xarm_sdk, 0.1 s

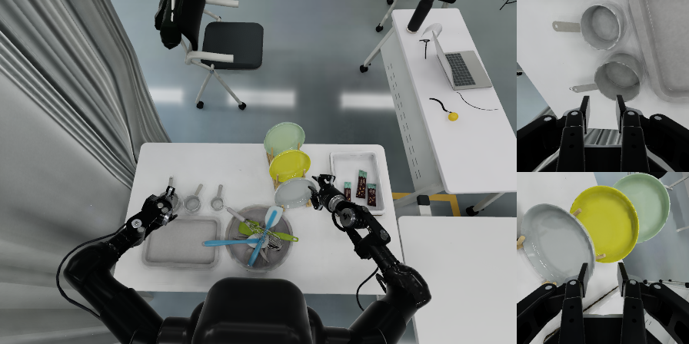R 513 -194 221, 70 35 -62, 72 -31 63, 38. L 442 357 166, 45 14 -88, -85 37 -38, 30. Camera 75 -9 1268, 41 2 -91, 4 -100 -1
right.set_servo_cartesian([513.0, -194.0, 221.0, 134.9, -27.9, 91.9])
right.set_gripper_position(374)
left.set_servo_cartesian([442.4, 357.4, 165.9, -156.9, 16.4, -106.7])
left.set_gripper_position(296)

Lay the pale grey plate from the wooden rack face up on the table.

right.set_servo_cartesian([519.0, -190.5, 210.7, 134.8, -27.8, 92.0])
right.set_gripper_position(367)
left.set_servo_cartesian([442.9, 357.9, 166.3, -157.0, 16.6, -106.6])
left.set_gripper_position(291)
